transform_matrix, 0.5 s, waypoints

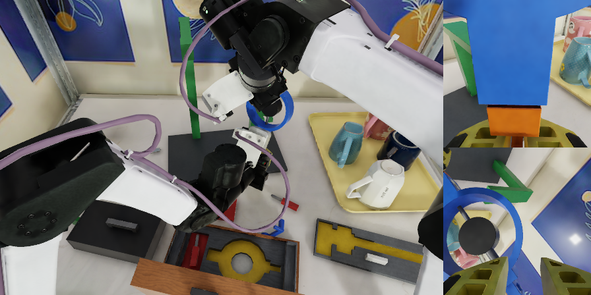R 380 -50 309, 73 -5 -68, 57 59 57, 23. L 375 -75 133, 84 -50 -19, -51 -86 1, 8. Camera -81 -9 606, 70 4 -71, 5 -100 -1
right matrix: -0.367 0.572 0.734 0.380 0.807 0.588 -0.054 -0.050 -0.462 0.572 -0.677 0.309; gripper: 0.023
left matrix: 0.163 -0.512 0.843 0.375 -0.091 -0.859 -0.504 -0.075 0.983 0.005 -0.186 0.133; gripper: 0.008

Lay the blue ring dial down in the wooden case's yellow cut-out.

right matrix: -0.398 0.569 0.719 0.396 0.800 0.600 -0.032 -0.045 -0.449 0.562 -0.694 0.283
left matrix: 0.167 -0.512 0.842 0.375 -0.097 -0.859 -0.503 -0.075 0.981 0.003 -0.193 0.133; gripper: 0.000
